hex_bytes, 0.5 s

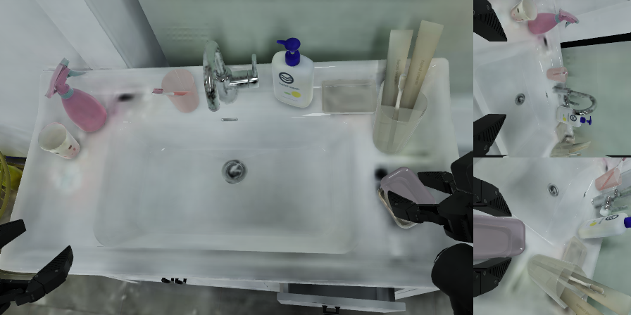R 224 779 239, -39 74 54, 86 8 51, 68. L -412 643 144, 39 56 73, 90 -5 -43, 108. Camera 869, -13 92 38, 99 14 0

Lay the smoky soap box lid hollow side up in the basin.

90A7FD608DD0A0F8F27859D7D12A6D58CAC1678113
